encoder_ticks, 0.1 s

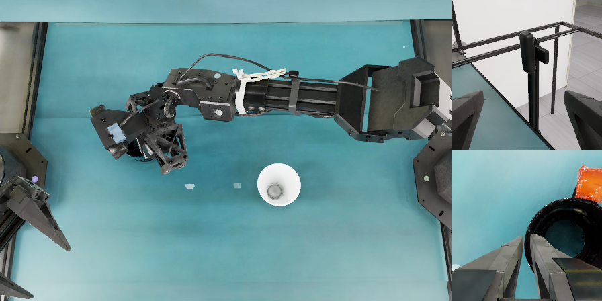R joints -11 48 -37 22 60 -49, 50 159 72, -25 39 -88, 86 50 -2, 2. L joints -37 -55 70 -10 -14 10, -163 234 293, -57 -82 -4, -82 57 -1, 65. Camera -160 -2 810, 28 1 -96, 0 -100 -1
1924,2598,1626,2302,2727,1489,2,1623,1423,2847,1933,1893,2161,65

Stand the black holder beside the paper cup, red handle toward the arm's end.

1923,2585,1626,2305,2725,1487,0,1623,1423,2847,1933,1893,2161,65
